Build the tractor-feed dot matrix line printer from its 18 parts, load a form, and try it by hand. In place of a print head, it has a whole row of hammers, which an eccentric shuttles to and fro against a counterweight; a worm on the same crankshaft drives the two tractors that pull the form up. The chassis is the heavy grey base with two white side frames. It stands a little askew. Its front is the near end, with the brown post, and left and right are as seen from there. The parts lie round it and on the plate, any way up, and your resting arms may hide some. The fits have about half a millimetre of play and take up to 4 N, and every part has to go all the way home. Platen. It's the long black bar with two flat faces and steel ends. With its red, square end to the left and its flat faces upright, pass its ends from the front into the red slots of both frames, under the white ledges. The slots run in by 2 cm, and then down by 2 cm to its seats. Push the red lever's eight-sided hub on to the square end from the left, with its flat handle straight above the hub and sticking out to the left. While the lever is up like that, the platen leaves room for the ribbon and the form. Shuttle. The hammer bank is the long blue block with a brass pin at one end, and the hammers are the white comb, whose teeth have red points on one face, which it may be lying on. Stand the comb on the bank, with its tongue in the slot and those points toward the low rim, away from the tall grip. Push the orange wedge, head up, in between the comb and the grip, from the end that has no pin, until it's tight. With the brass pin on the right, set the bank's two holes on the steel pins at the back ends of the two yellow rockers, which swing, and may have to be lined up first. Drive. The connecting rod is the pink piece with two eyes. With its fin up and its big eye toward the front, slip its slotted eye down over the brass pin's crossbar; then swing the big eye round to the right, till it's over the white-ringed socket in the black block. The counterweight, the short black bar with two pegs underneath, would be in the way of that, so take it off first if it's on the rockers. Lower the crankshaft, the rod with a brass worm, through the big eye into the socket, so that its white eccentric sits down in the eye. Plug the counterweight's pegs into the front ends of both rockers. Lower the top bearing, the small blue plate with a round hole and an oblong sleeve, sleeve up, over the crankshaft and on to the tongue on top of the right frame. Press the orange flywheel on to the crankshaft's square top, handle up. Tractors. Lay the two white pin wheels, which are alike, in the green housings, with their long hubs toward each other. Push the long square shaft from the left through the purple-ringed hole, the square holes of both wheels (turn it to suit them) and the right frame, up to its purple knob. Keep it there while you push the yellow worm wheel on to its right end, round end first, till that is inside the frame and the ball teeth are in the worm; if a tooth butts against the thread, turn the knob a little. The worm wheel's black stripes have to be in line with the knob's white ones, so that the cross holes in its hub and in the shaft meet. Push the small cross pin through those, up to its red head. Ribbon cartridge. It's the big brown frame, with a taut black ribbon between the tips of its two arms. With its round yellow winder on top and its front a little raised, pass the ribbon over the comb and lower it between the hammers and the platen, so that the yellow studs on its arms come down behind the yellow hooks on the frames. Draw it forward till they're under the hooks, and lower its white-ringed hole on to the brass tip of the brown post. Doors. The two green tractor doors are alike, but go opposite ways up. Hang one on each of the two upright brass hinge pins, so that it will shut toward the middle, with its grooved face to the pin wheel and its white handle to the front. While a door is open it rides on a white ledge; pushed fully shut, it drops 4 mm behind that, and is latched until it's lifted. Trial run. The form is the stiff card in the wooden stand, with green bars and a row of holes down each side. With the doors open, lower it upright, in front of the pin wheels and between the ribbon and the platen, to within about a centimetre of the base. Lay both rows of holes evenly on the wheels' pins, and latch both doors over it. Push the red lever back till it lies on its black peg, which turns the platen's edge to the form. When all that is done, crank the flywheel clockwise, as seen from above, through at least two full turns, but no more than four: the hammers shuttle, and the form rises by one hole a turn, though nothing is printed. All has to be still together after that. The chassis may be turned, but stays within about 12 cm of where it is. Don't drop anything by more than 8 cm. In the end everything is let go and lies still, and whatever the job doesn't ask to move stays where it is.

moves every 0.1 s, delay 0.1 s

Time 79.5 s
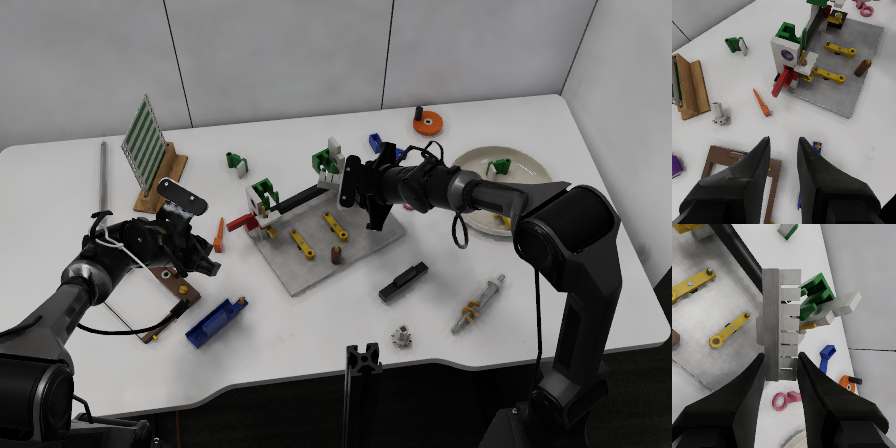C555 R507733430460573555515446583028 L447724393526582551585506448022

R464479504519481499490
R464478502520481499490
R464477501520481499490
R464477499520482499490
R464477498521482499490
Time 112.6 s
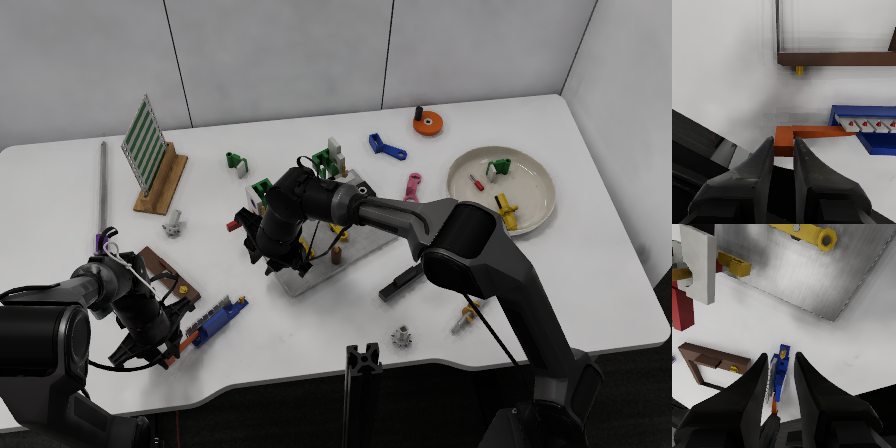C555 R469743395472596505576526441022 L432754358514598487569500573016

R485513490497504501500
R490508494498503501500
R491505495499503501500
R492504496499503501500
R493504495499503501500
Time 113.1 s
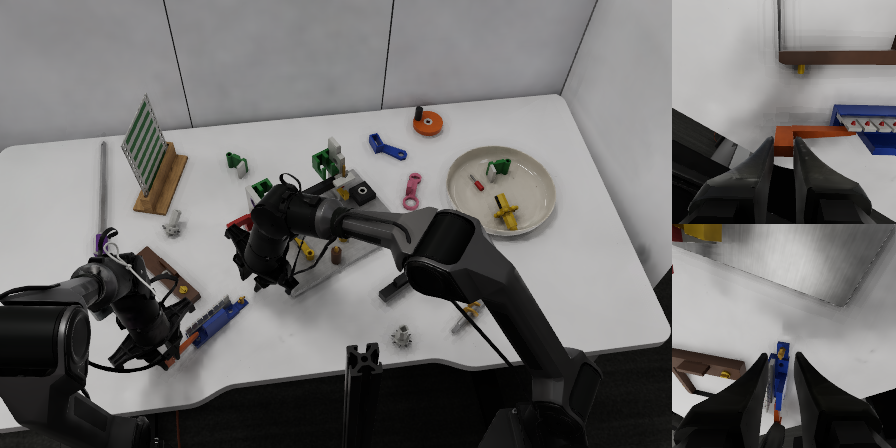C555 R464750390473596502573522436022 L432754358514598487569500573016

R494504496
R494504496499502501500
R494503497
R494503497499502501500
R495501498
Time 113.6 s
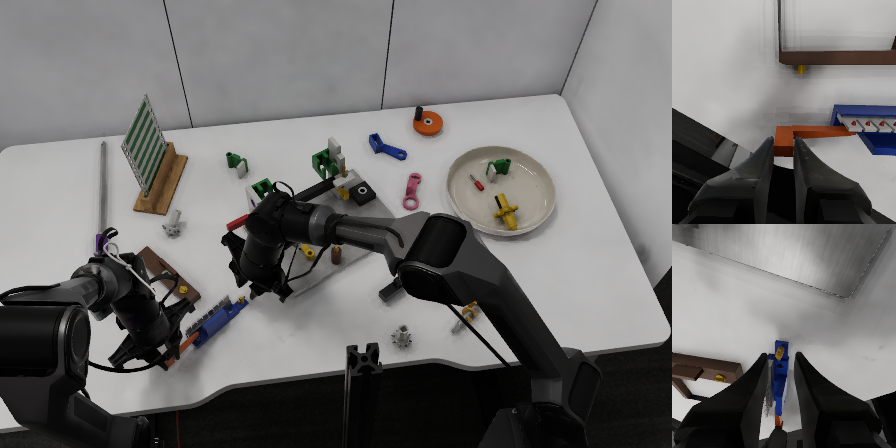C555 R462753389474597502572521434022 L432754358514598487569500573016

R496499498
R497497499
R497496500
R498496500
R498497500
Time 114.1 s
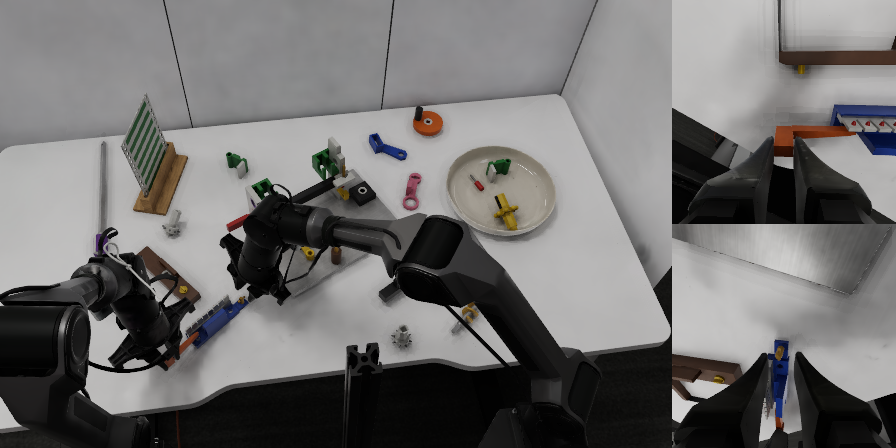C555 R461754388474597501571520433022 L432754358514598487569500573016

R499497500
R499497500
R499498500
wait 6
R498504500 L500501502
R496509499 L500503504499501500490
R495512499 L501504504
R496513499 L501503505
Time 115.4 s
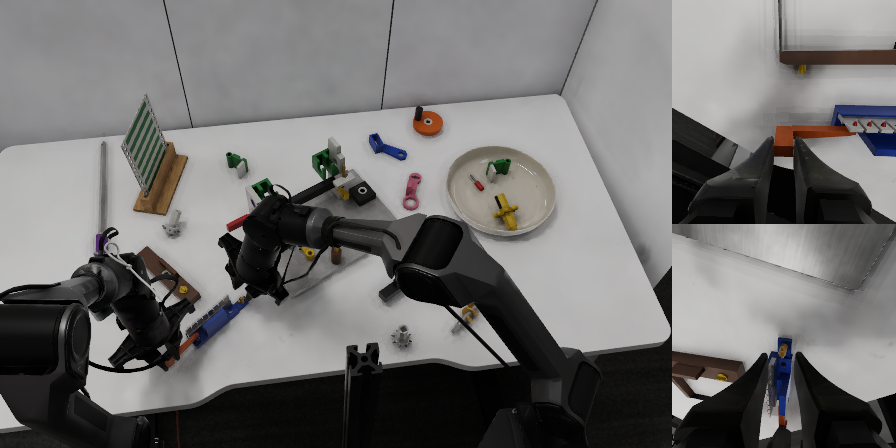C555 R460754388472596502571522433022 L432754358514598486569501573016

R497514499 L500502506
R497513500 L500502507501501501490
R497513500499500499500 L500502507
R497514499 L501502507500501501490
R498514499 L501502506
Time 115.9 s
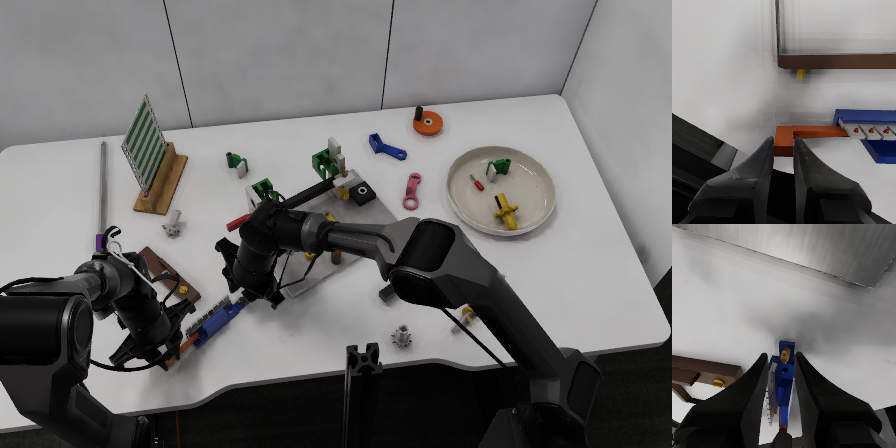C555 R459757388472596502571522433022 L432756358513598485569502572016

R499511499 L501501505
R500508500 L501500504
R500506500 L501500504
R500506500 L501501503
R501506500499500499477 L501501502
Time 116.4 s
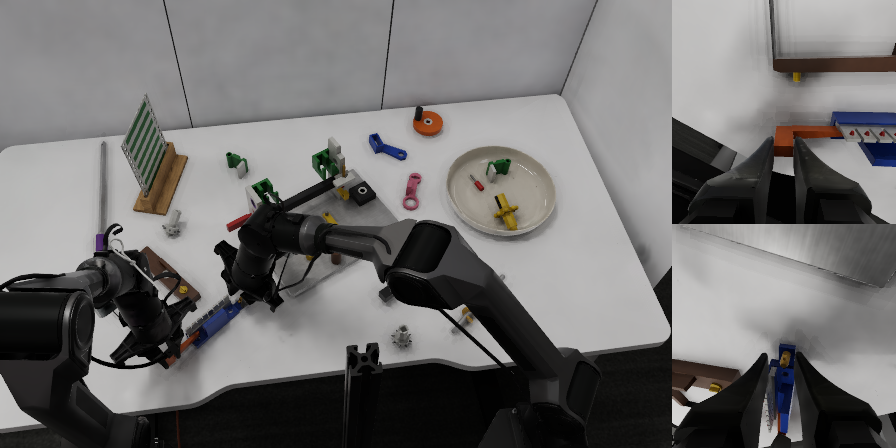C555 R458759388472596502571522433022 L432756359512598485570502572016

R501506499499500499477
R501505499499500499491
R501505500499500499492
R501504500499500500492
R501504499499500500492
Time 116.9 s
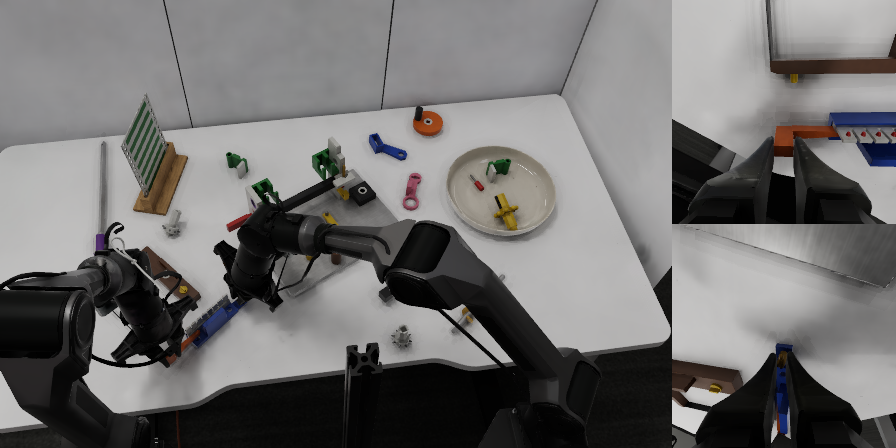C555 R458759388472596501571521432008 L432756360512598485570502572016

R501504500
R501504500
R501503500
R501503499
R501503499
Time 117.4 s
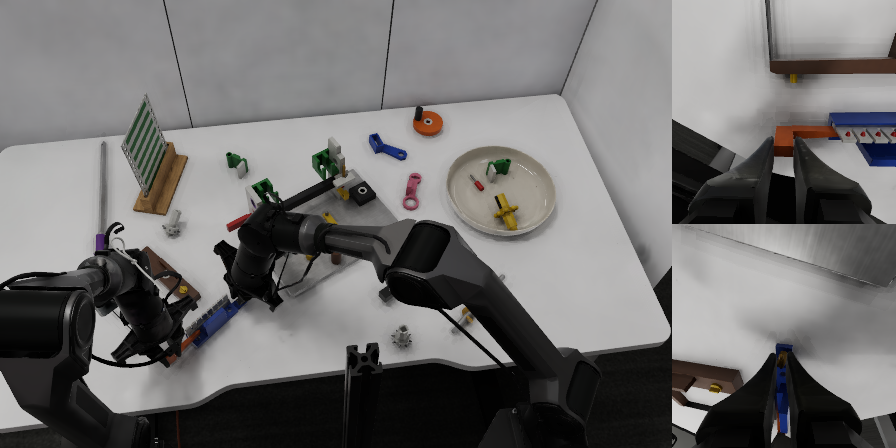C555 R458759388472596501571521432008 L432756360512598485570502572016

R501503500
R501503500
R501503500
R501502500
R501502500
R501503499
R501502500
R501503500
R501503500
R501502500
R501502499 L501501500500498500490
R501503500 L503501499500496500490
R501503500 L504501500500496499490
R501502500 L504501502500496499490
R501502500 L505501504500497499490
R501502500 L507501506
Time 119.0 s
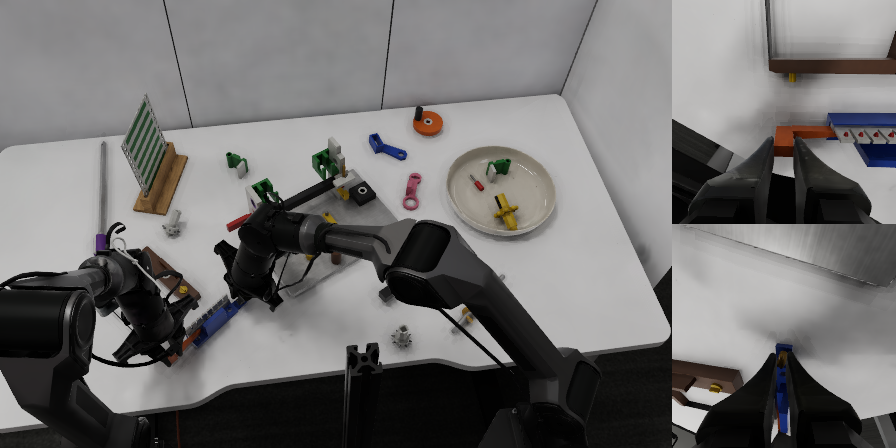C555 R458759388472596501571521432008 L432756360512598486568502573015

R501503500 L508501507
R501502500 L508501508
R501502500 L508501508
R501502500 L508501508
R501502500 L508501508
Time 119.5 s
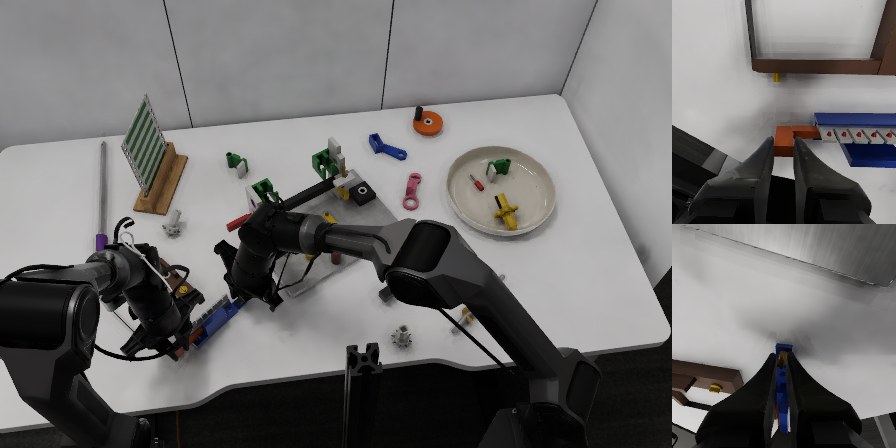C555 R458759388472596500570521432008 L435756363513598486568502573015

R501502500 L508501508
R501502500 L508501508
R501502500 L507500507
R501502499 L505500505
R501502499 L505500505
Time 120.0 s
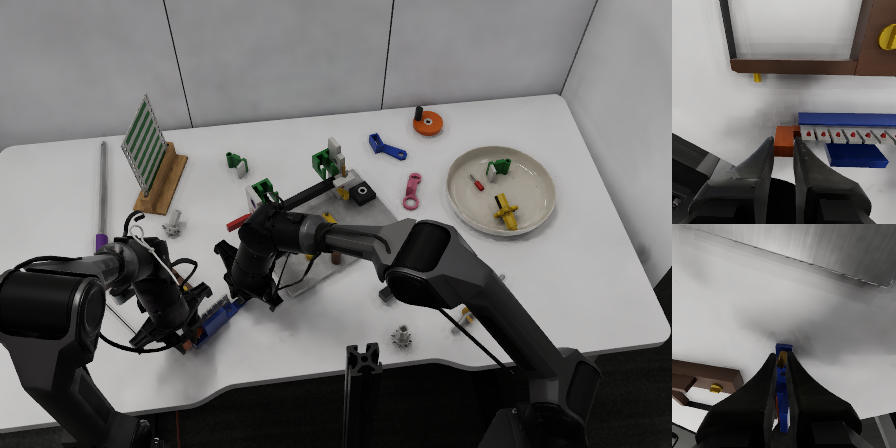C555 R458759388471596500570521432008 L437756366513598486568501574015

R501502499 L506500506
R501502499 L506500505
R501502499 L504500503
R501502499 L502500501
R501502499
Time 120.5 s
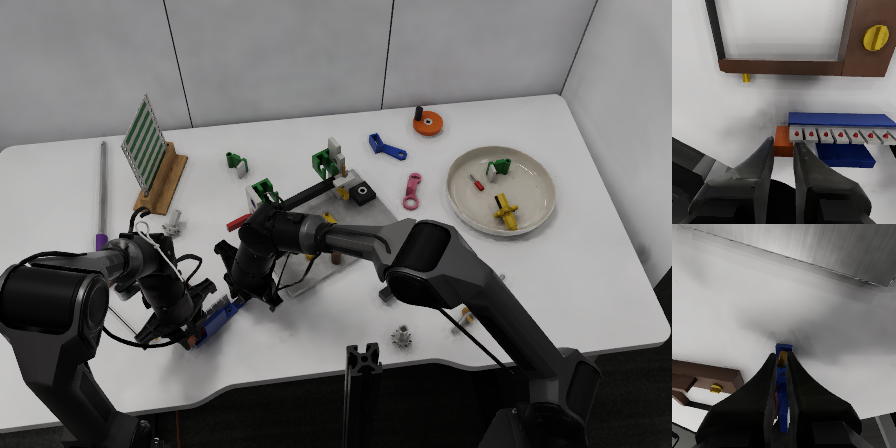C555 R458759388471596501570521432008 L439756368513598487568501574015

R501502499
R501502499
R501502500
R501502499
R501502499
R501502499
R501502499
R501502499
R501502499
R501502499
R500501499
R500500499 L500500500500500500490
R500501499500500500515 L500500500500500500514
R500501499500500500515 L500500500500500500509
R500500499500500500511 L501500500500500500506
R499493500 L501498500
R499492501 L500497500
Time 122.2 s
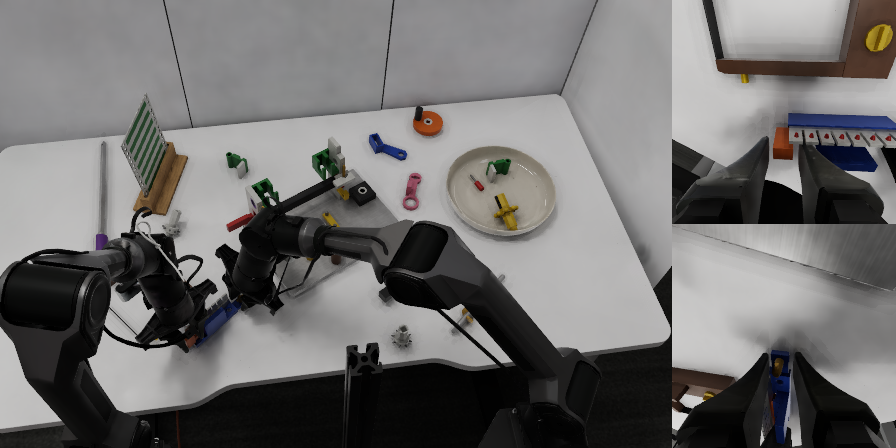C555 R458762388472596500570521431021 L439757368513598486567502574024

R500492500 L500498500
R504482502 L497486502
R509471503 L495474504
R515462509503498501500 L496465503501503500500
R520460514504496501500 L498463500500507501500
R524462519506494501500 L498474496499512502500
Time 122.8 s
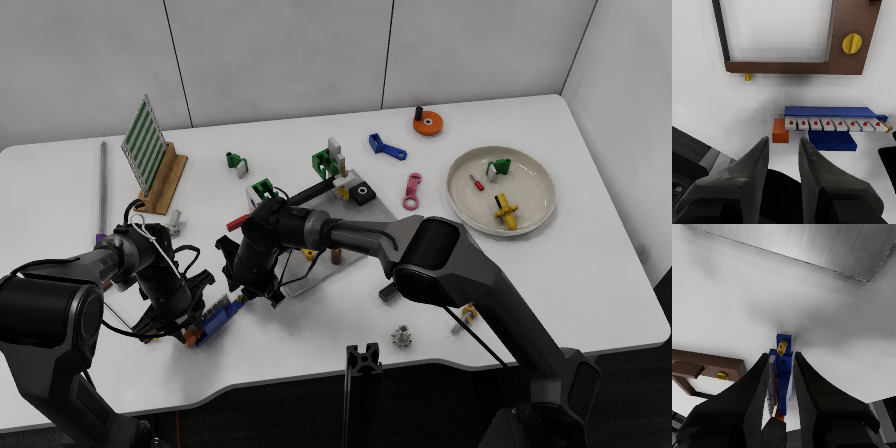C555 R459755388470595501570522432021 L439751369513598488568500573024

R527464522507493501500 L499484494499516503500
R526468521507493501500 L499492494499517503500
R528469520508493500500 L499495496499518503500
R530469519508492500500 L499496497500518503500
R529470518508493500500 L499496497500517503500
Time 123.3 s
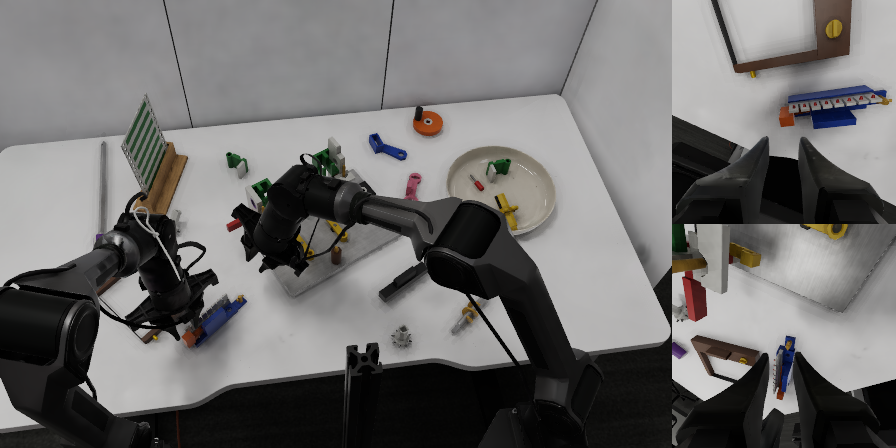C555 R468739395466594506575530441021 L439745367507599485581504558024

R530470517508492500500 L499497496499517503500
R532469516509492500500 L499498495499518503500
R531471515509493499500 L498499496499518503500
R533471514509493499500 L498499496499518503500
R535471513510493499500 L498499495498518503500
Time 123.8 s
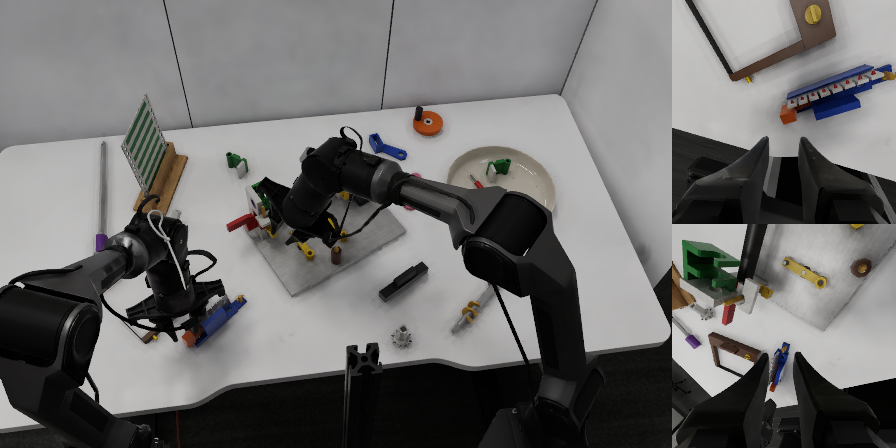C555 R479727401464593512579537451021 L439745366499599484592507539024

R534474512509493499500 L498499495498517503500
R535474510510493498500 L498499495498518504540
R537473509510492498500 L497500495498518504540
R535475508509492498500 L497500495498517504540
R537475507510492497500 L497501495497517504540
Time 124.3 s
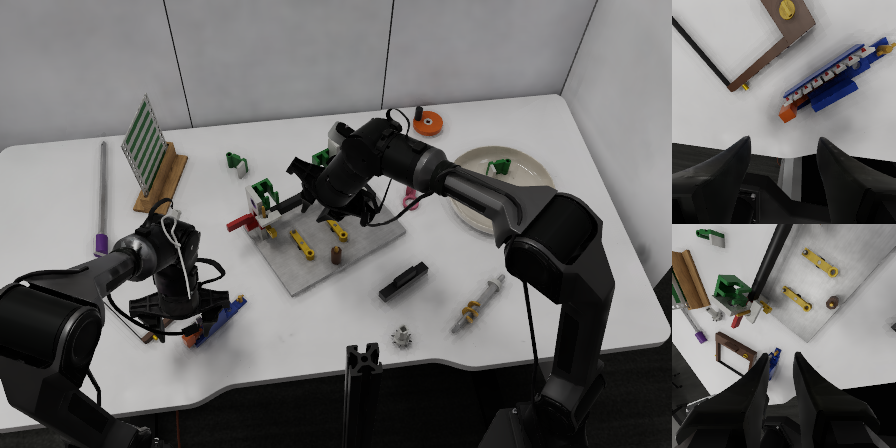C555 R490717404463591518583542462021 L440745365493599485598510519058

R539476505510493497500 L497501495497518504529
R536478504510493497500 L497501495496517504512
R538478503511493497500 L496501495496518504500
R540479501511493496500 L496501494496518504500
R537481500510493496500 L496501495497517504500
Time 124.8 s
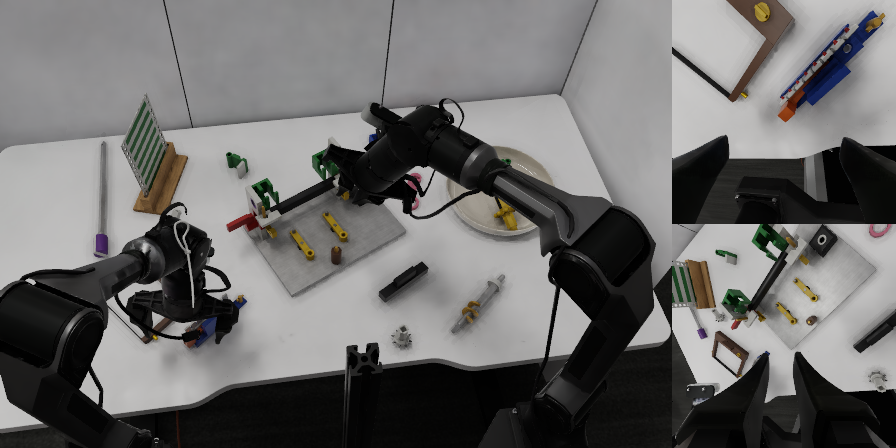C555 R505706405462589526587544477021 L440745365485598486599514494099

R538481499511493495500 L497501495496517504500
R540481497512493495500 L497501496496518505500
R538484496511493495500 L497501496496517504500
R539484495511493494500 L496501497496517505500
R541485493512493493500 L496501496496518505500
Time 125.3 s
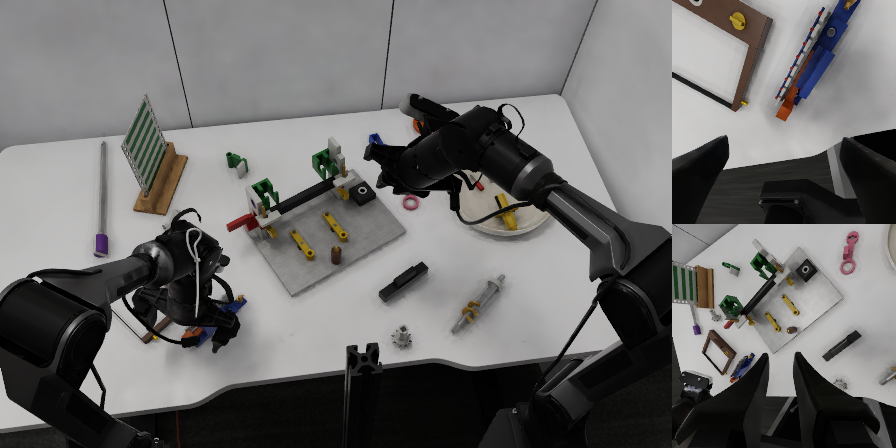C555 R519698404462586535590543491021 L440745364478597488594518471099

R537487492510494493500 L496501496496517505500
R538488490511493493500 L496500496496517505500
R540489488512493492500 L496500497496518505500
R536491489511494492500 L496500497496516505500
R536492487511494491500 L496501497496517505500
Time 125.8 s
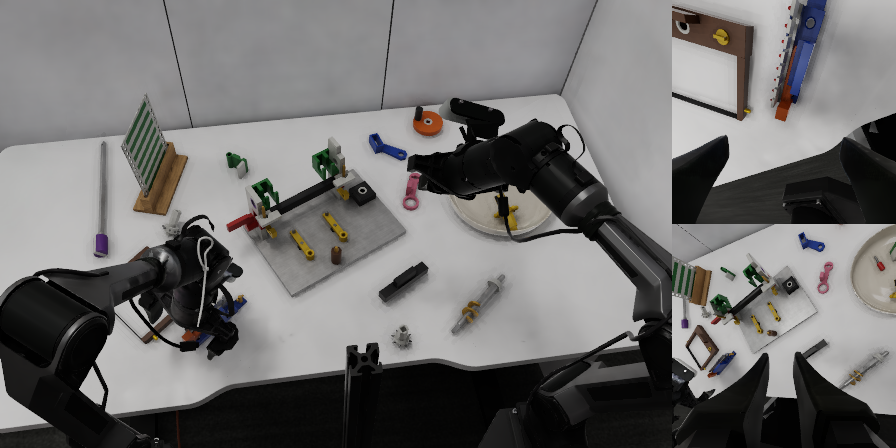C555 R534693400464582544593537505021 L440745364472596492584521450099

R538493485512493490500 L497501498496518506500
R534495486511494491500 L497500498496516505500
R535496483511494490500 L497500498496517505500
R536498481512494489500 L497500498496518506500
R532499483511495489500 L497500498496516506500
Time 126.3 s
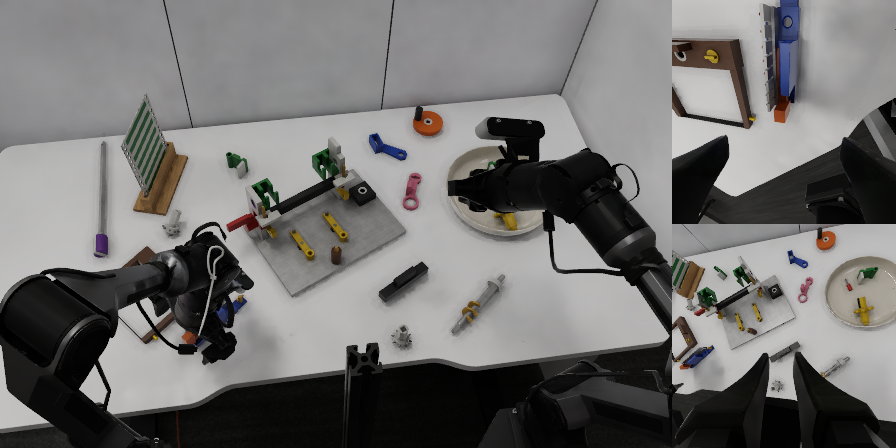C555 R546690394467579552595528517021 L441746364467594496572522434099

R532501482511494488500 L497500499496518506500
R533503479512494487500 L497499499495520507500
R526502484509495489500 L496500499496516506500
R521503486507496490500 L497499499496517507500
R519503486507497490500 L497499500495519507500
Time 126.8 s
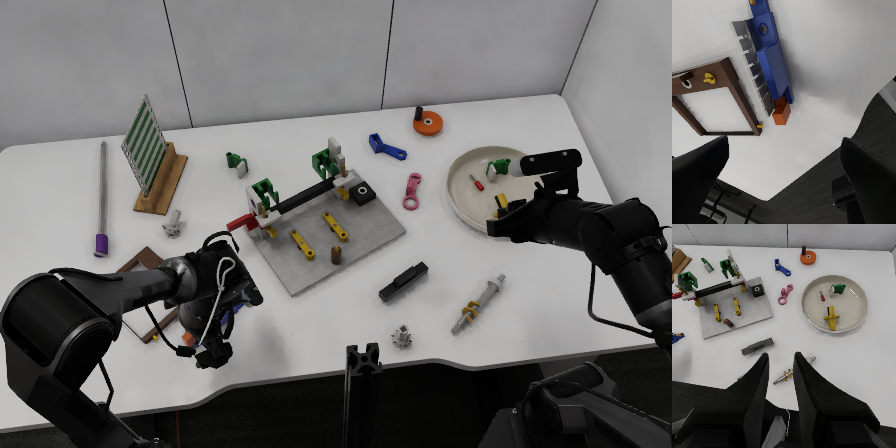C555 R559690385474573563595510528021 L441746364461592503550524417099

R514504490505498493500 L498499501495522508500
R509502495503499495500 L498499501495524509500
R505500499502499497500 L499499501495524509500
R503500500 L499499501495524510500
R503500500 L500499502495524510500
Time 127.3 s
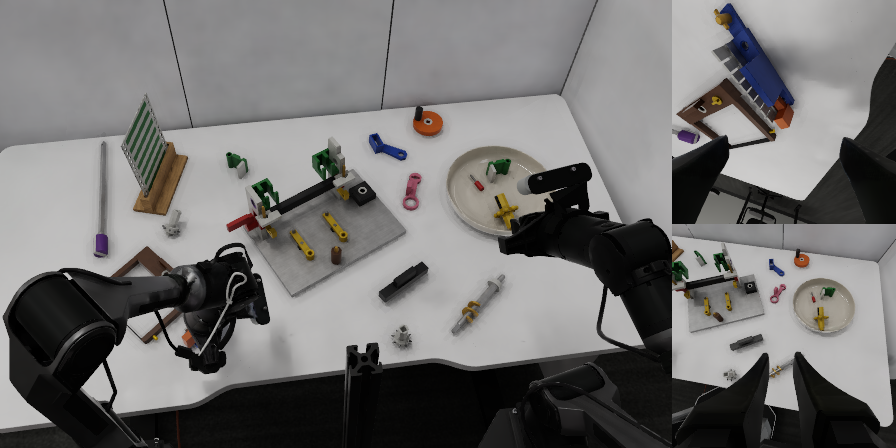C555 R563691382477572566595503531021 L442745365456589511521523405099

R502500500 L500498502495524510500
L500498503495523510500
L501498503495523511500
L501498503495523511500
L501498503495524511500
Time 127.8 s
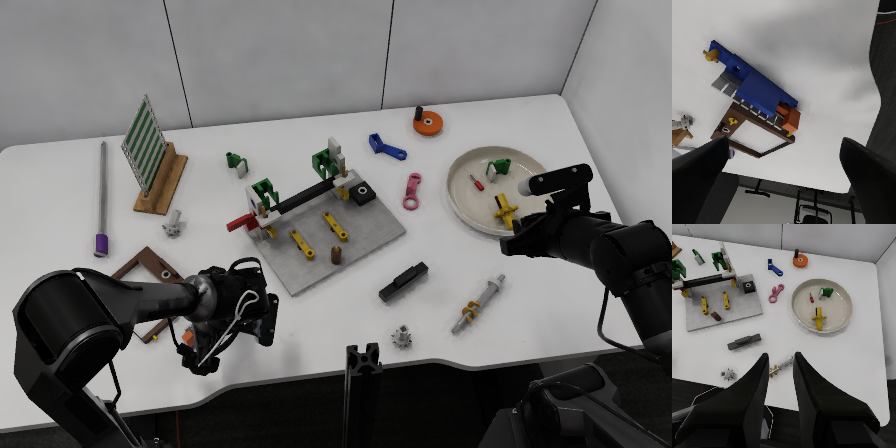C555 R563691382477572566595502531021 L445745366453585522488519403099

L502499503495524512500
L503499503496524512500
L504499503496523512500
L504499503496523512500
L505501504497522512500
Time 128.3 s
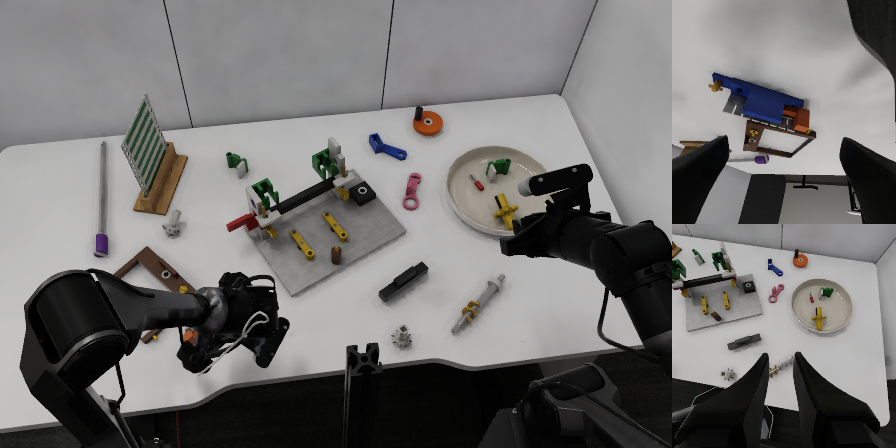C555 R563691382477572566595502531021 L447745367452581534455510411099

L505503503497522512500
L503506503498516509500
L501508502498510506500
L500510501498506503500
L500510500499505503500
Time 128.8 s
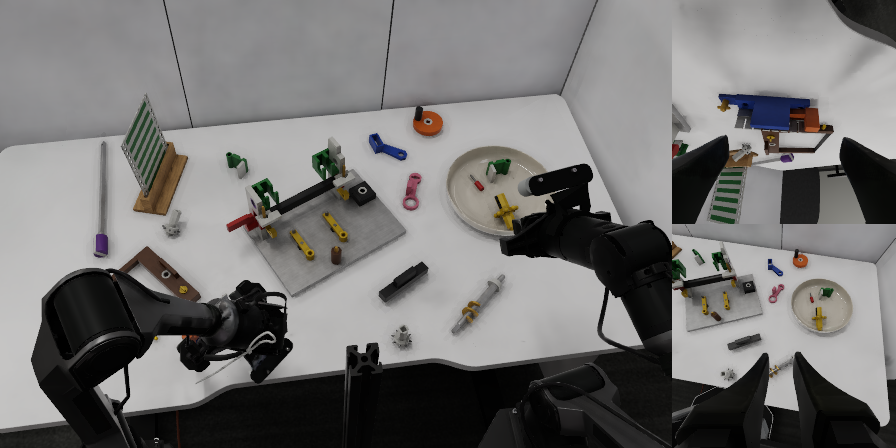C555 R563691382477572566595502531021 L449747368452577542436502423099

L500510500499504503500
L500508500499503503500
L499505500
L499502500
L498501500
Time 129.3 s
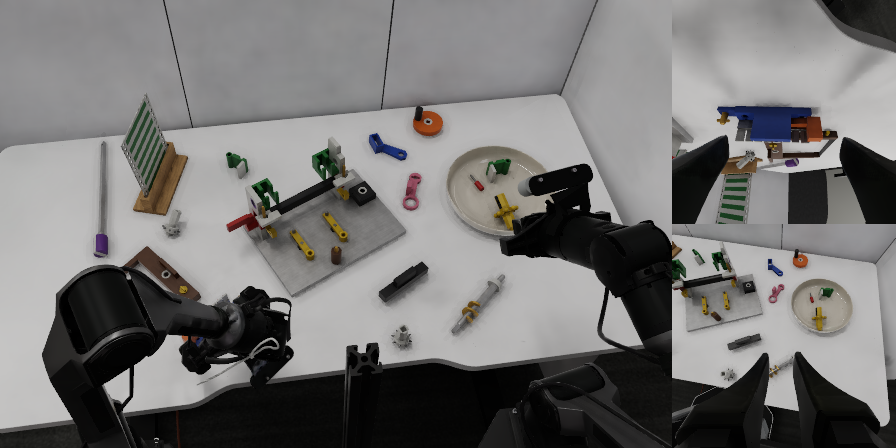C555 R563691382477572566595502531021 L450750368452577543433500426099

L498500500
L498500500
L498500500
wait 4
L494506503
L490511506501500501500
L491511506
L493511506
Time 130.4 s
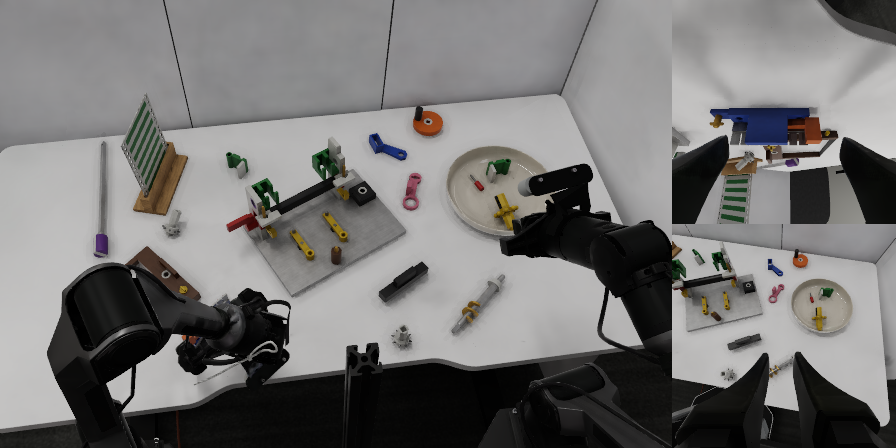C555 R563691382477572566595502531021 L447752369451575544432498427099

L495510506
L495510505
L497507504
L497506504
L497507504
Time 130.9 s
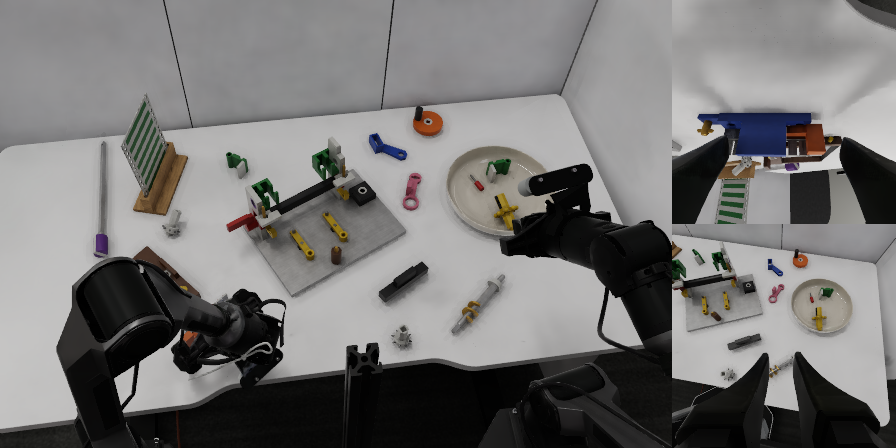C555 R563691382477572566595502531021 L445755370451575544431498427099

L497508504
L496508505
L497506504
L499504502
L500502501
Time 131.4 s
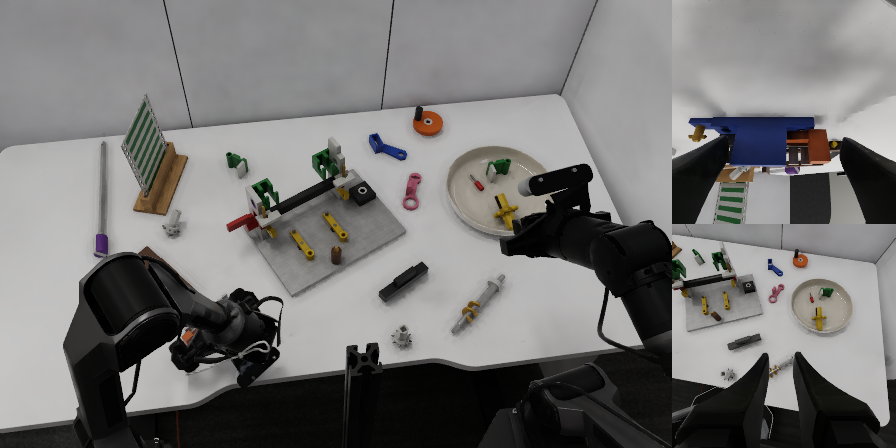C555 R563691382477572566595502531021 L444757372451575544432498427099

hold
hold
L500501500500500499460
L500501500500500499460
L500500500500500500460
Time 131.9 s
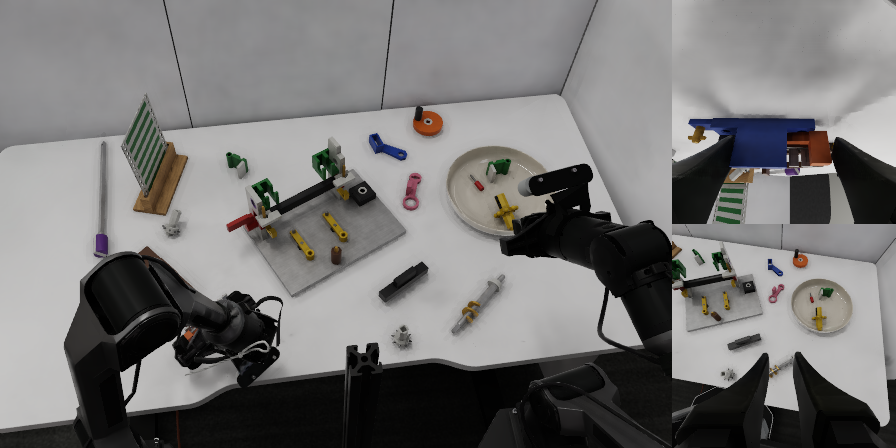C555 R563691382477572566595502531021 L444758372452575544432499427076

L500500500500500500460
L500500500500500500460
L500500500500500500460
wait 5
L504489500
L507477501501501499490
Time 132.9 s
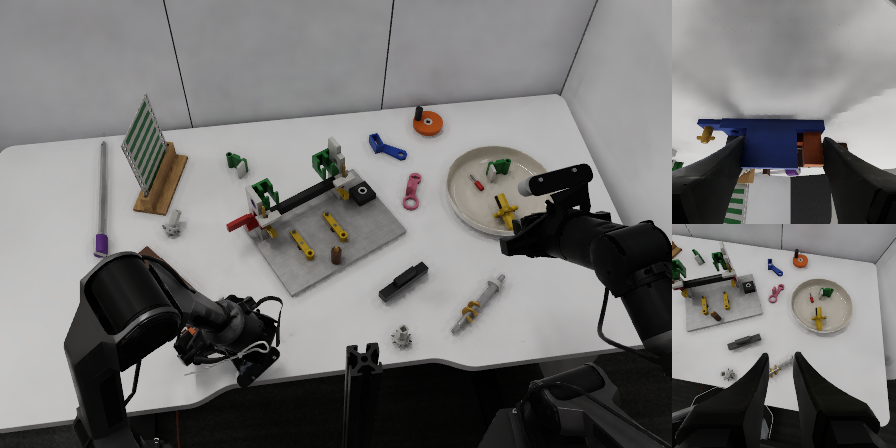C555 R563691382477572566595502531021 L444758372452575544431499427066

L520463501502502497490
L531453500503503495490
L542450501502504494490
L547451502500505494490
L544462510499505496490
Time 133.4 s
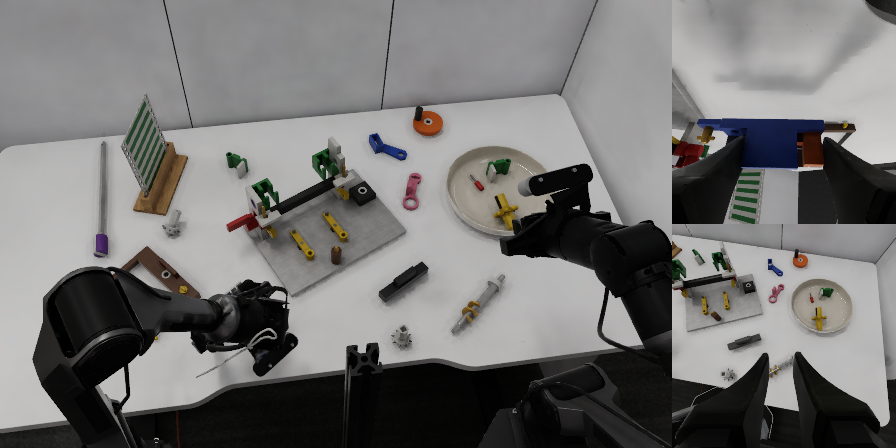C555 R563691382477572566595502531021 L455744373458577548429505430066

L539473517498505498490
L535481522498505500490
L532489527498505501490
L529493531499504502490
L527495534500504502490
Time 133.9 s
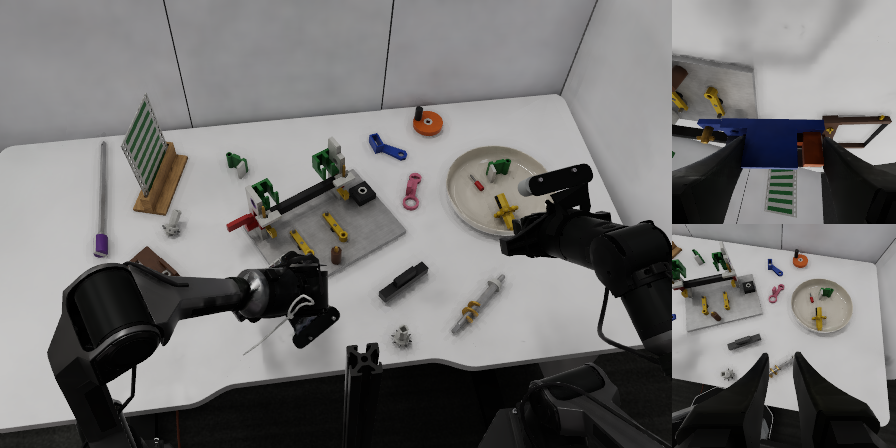C555 R563691382477572566595502531021 L471736381465580549424507435066

L519496524500503502490
L517498526501503502490
L517501531501503502490
L520502538501503502490
L514499529501503502490
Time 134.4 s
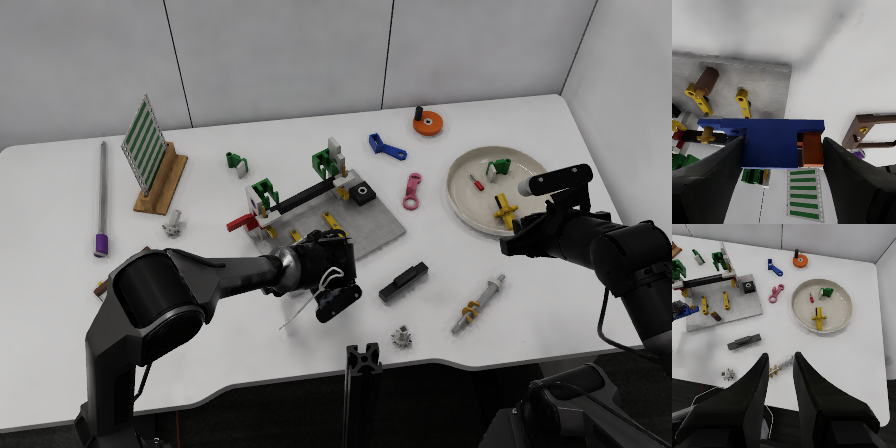C555 R563691382477572566595502531021 L479738393465579550422504438066

L512501530502503502490
L512503534502504502490
L515505541502504503490
L512502531502504502490
L509502530502504502490
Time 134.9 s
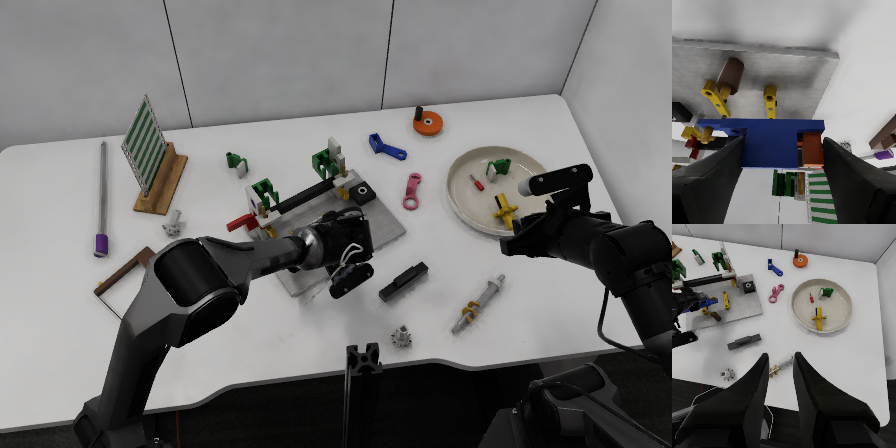C555 R563691382477572566595502531021 L484742405464578551420502440065

L506502530502503501490
L508502531502504501490
L507501528502504501490
L506499521502503501490
L503496518502503500490
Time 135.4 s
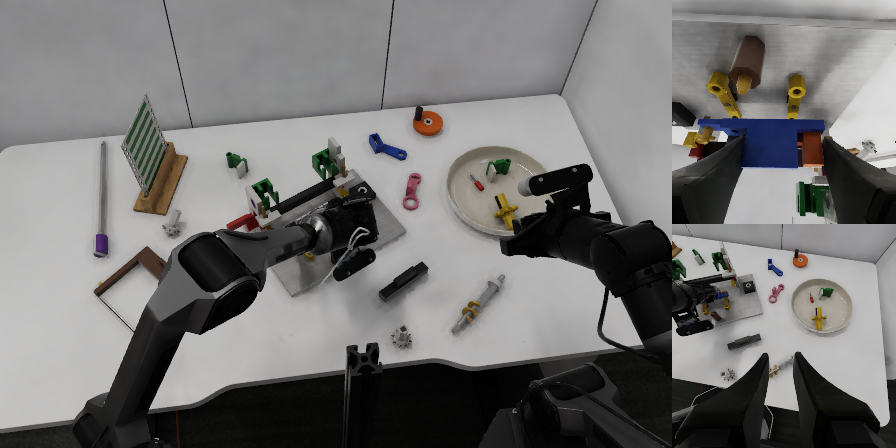C555 R563691382477572566595502531021 L485747416462577552419499442065

L502495516502502500490
L500494515503502500490
L500494514503502500490
L500493513502502500490
L501493513502502499490
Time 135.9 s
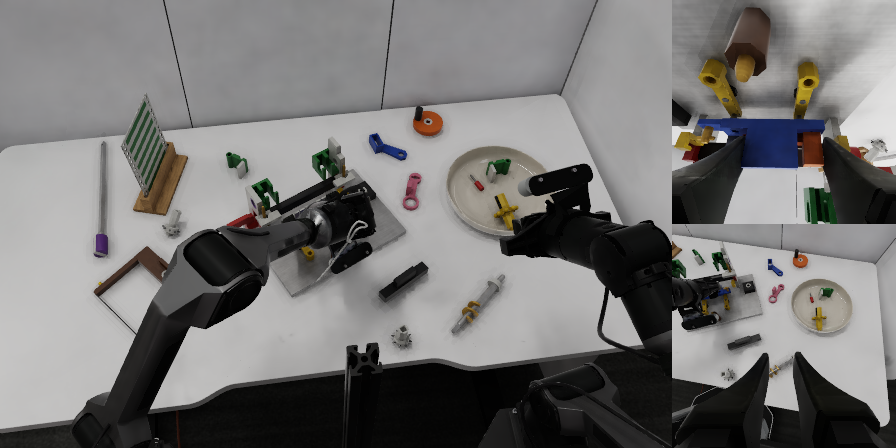C555 R563691382477572566595501531021 L484748421462576552418498442065

L501493513502502499490
L502493511502502499490
L503493508502502499490
L504492506502502499490
L504491505
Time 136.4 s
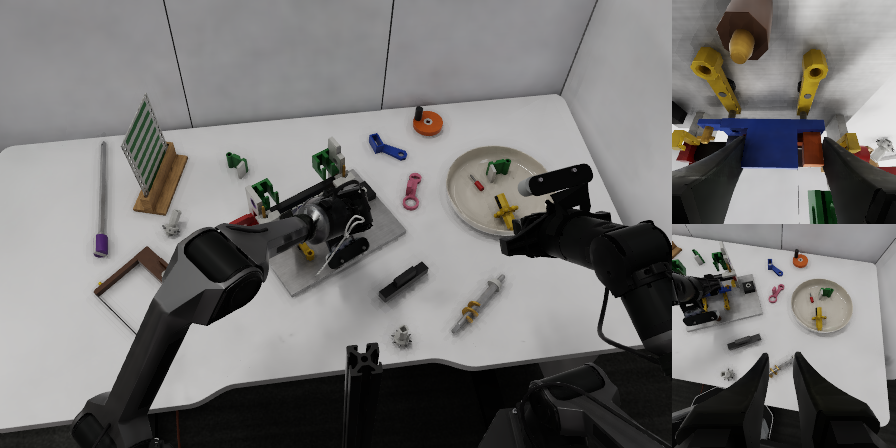C555 R563691382477572566595501531021 L483749423462576552418498443065

L504491505
L504491505
L503493504
L502494503
L501496502
